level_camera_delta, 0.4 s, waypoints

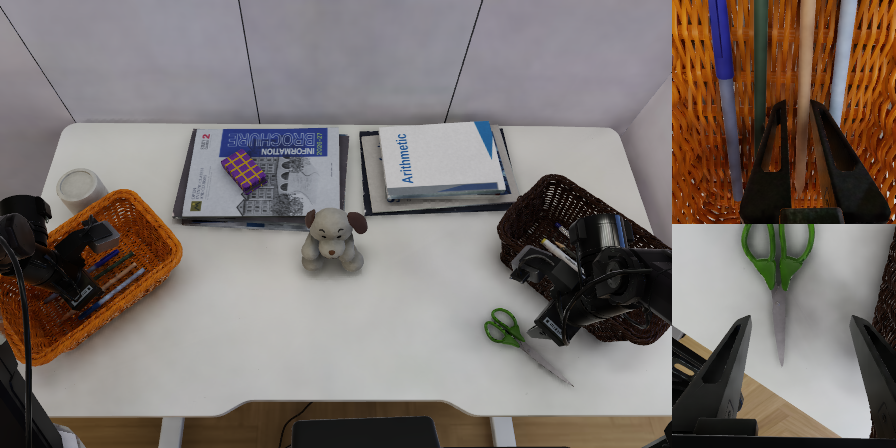R 340 770 265, -10 98 14, 71 -3 71, 64. L -406 840 338, 15 98 16, 72 1 -70, 17. Camera 873, 1 87 49, 100 -2 0

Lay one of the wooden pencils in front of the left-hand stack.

R564468585511502512501 L500504499500500500483
